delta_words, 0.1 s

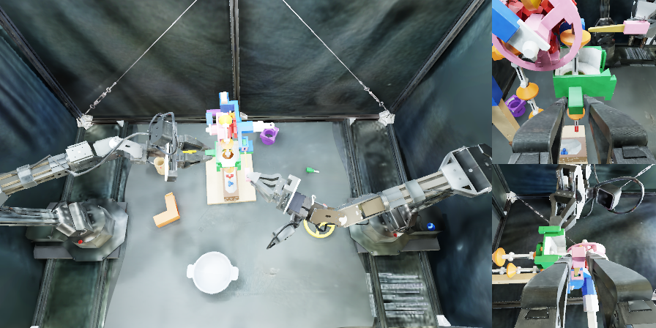R 23 680 283, -91 -1 42, 1 -100 0, 13. L -88 719 368, 96 26 8, 9 0 -100, 15. Camera 1043, 1 90 43, 100 -2 0

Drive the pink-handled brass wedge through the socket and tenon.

R up 1 tipaway 0 close 13 L right 0 close 15
